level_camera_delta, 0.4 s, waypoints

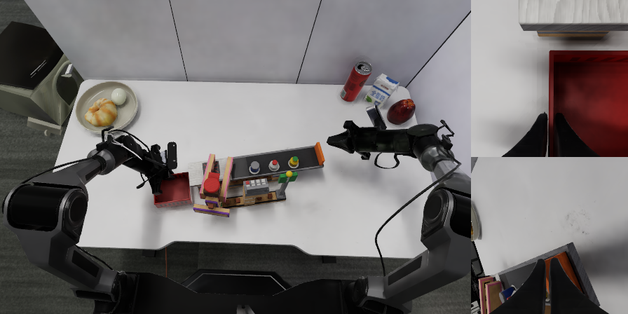R 264 721 380, -69 64 34, 57 77 -28, 0. L -204 815 312, 33 94 5, 15 0 -99, 3. Camera 859, -1 91 42, 100 1 0

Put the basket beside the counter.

R500500500500500500501 L519499498499500499497
